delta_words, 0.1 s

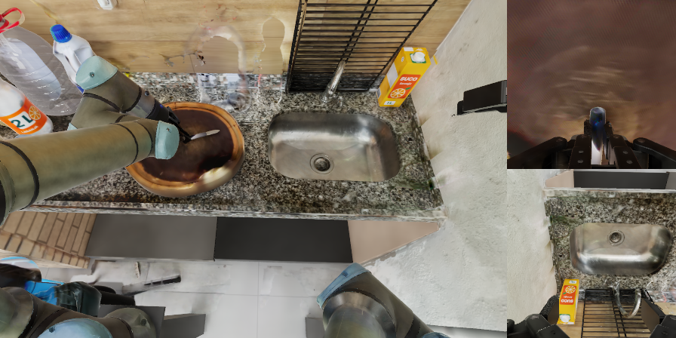R 361 325 273, 2 87 49, -100 1 2, 87. L -217 675 463, 39 91 11, -28 0 96, 14. Camera 745, -1 89 46, 100 1 0

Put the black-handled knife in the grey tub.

L up 16 away 1 tipaway 0 close 14
